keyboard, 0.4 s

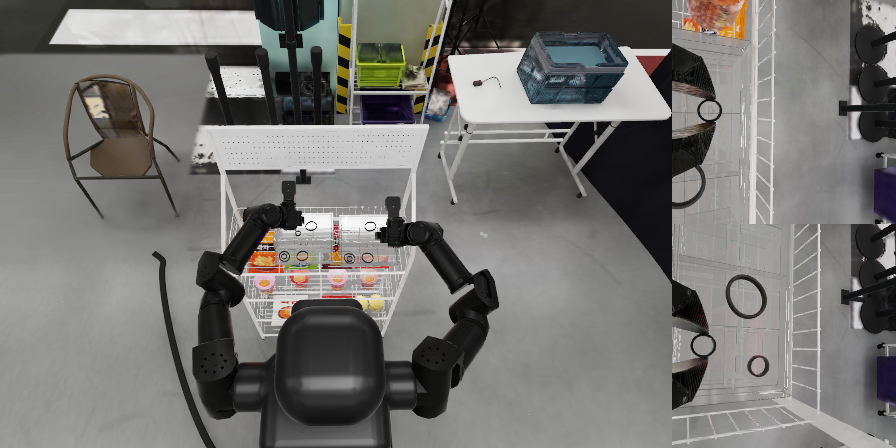R 210 1287 751, -2 88 48, 100 0 3, 22. L -142 1289 814, -2 88 48, 100 0 3, 22. Camera 1402, 1 85 53, 100 -2 0

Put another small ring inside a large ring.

R> a1 r16 s7 x9 L> d2 r20 s9 x9
